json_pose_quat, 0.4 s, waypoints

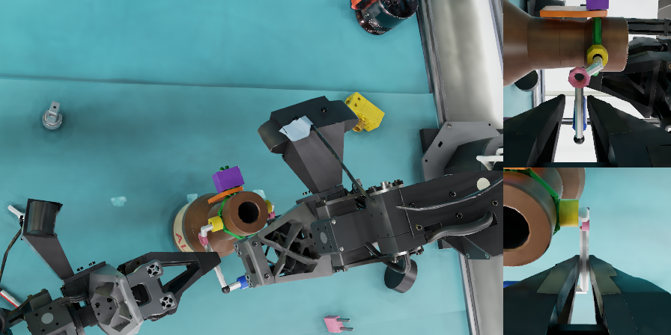R -78 -65 141, 2 -1 -100, 28 -96 2, 4. L -88 20 132, 35 -94 2, 0 2 100, 15. Camera -114 199 696, 19 -38 -90, -9 -92 37
{"right": {"position": [-0.078, -0.065, 0.141], "rotation": [0.007, 0.990, 0.139, 0.007], "gripper": 0.004}, "left": {"position": [-0.088, 0.020, 0.132], "rotation": [0.701, 0.690, 0.127, 0.127], "gripper": 0.015}}

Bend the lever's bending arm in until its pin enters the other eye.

{"right": {"position": [-0.078, -0.066, 0.141], "rotation": [0.009, 0.990, 0.139, 0.007], "gripper": 0.000}, "left": {"position": [-0.086, 0.017, 0.135], "rotation": [0.700, 0.689, 0.136, 0.126], "gripper": 0.016}}
